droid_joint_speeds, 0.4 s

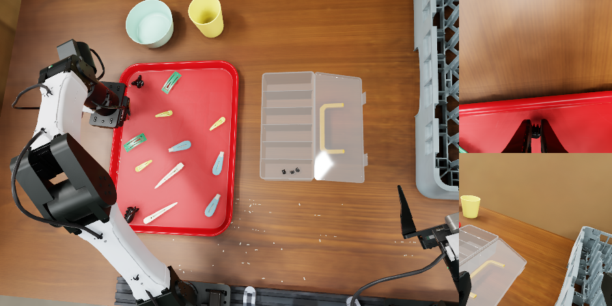R joints -2 2 2 0 -21 -13, 237 -194 206, 94 34 -2, 34 -92 22, 94. L joints 26 133 104 -60 -1 -59, 403 434 21, -1 0 -100, 99 -10 -1, 9. Camera 149 3 869, 19 19 -96, 5 -98 -18

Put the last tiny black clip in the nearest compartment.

[0.00, 0.00, 0.00, 0.00, 0.00, 0.00, 0.00, -0.12, -0.40, -0.07, -0.26, 0.00, 0.32, 0.94]
